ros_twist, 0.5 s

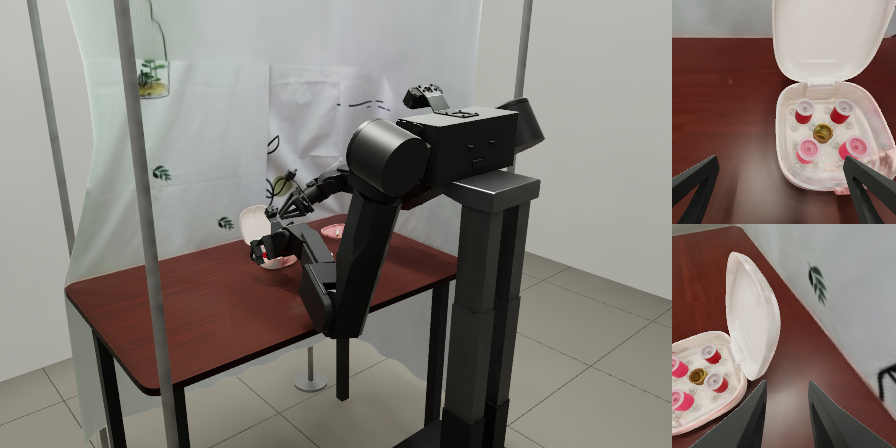R 654 -9 101, 41 74 -53, 88 -48 0, 31. L 521 137 56, 83 -4 -55, -4 -100 0, 97. Camera -768 982 699, 72 -61 -34, -65 -76 0

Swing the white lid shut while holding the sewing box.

right_twist: {linear: {x: 0.001, y: 0.002, z: 0.003}, angular: {x: 0.00, y: 0.00, z: 0.01}}
right_gripper: {position: 0.043}
left_twist: {linear: {x: 0.000, y: 0.000, z: 0.000}, angular: {x: 0.00, y: 0.00, z: 0.00}}
left_gripper: {position: 0.100}
